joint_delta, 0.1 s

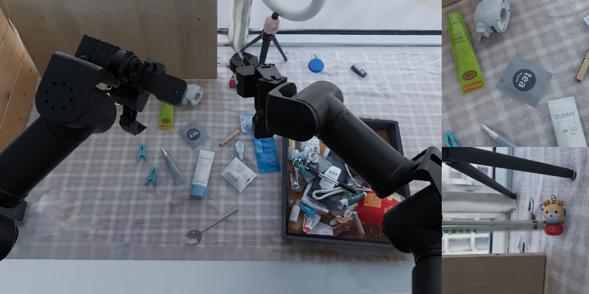R joints -67 -28 64 -76 93 -31 45, 726 -67 186, 85 14 -50, -15 99 2, 12. L joints -70 37 -59 -93 -31 25 -93, 574 152 199, 32 -6 -95, -87 38 -32, 108. Camera 155 3 863, 42 -2 -91, -1 -100 2

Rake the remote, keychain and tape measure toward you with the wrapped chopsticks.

R509482494466488497520488
